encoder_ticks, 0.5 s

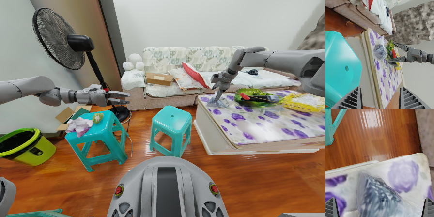R joints 52 -51 -108 -60 13 -15 62, 723 -428 594, 40 -4 -92, 91 -12 40, 119. L joints -42 75 105 -68 -107 64 -64, 530 237 677, 27 -93 -24, -18 -29 94, 52. Base. Camera 41 21 982, 79 -1 -62, -1 -100 0
2642,1473,814,1361,2194,1874,2756,119,1570,2907,3240,1269,833,2772,1320,52,0,0,2048

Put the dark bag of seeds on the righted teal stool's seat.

2626,1510,796,1474,2149,1946,2754,120,1570,2907,3240,1269,833,2772,1320,54,0,0,2048
